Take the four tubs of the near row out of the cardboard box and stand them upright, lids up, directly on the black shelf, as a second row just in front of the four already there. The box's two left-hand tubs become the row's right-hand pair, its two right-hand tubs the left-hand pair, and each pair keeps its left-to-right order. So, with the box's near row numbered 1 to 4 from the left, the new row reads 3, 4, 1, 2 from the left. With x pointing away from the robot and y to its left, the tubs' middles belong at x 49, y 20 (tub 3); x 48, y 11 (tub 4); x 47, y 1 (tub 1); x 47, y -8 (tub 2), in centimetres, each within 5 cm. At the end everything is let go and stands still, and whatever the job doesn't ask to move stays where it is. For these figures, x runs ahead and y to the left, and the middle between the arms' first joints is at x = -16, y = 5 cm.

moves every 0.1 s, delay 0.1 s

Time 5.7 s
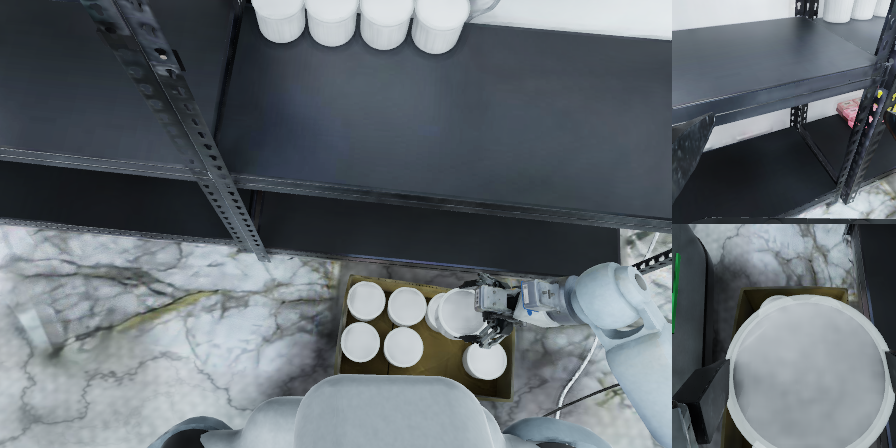C573 R555763285441581500502501600087e644706207 L367697303547526584587498451101e390710179

R473450503502491500490e516424549
R472450503501492499490e507389548
R474453502501492498490
R476454503502492498490
R474452505502492499490e477429527
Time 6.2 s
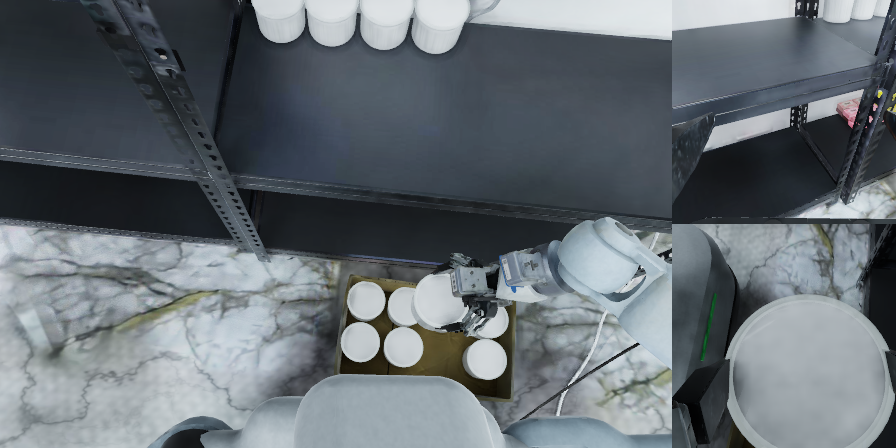C573 R540737286441580491486501599087e649666230 L367697303547526584587498451101e390710179

R473451508502493499490e474438525
R474451511502493500490
R473450513502492500490
R473451515501493500490
R474451521501493501490
